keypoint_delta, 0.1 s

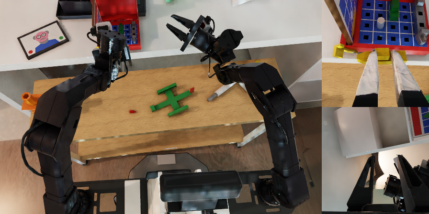R 39 546 513, -85 -25 47, -39 89 -24, 31. L -162 639 489, -10 52 85, 99 -6 15, 18. Camera 705, 0 93 38, 100 0 0

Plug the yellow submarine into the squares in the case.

R500500500502496501498504499 L497499514485486505519483512
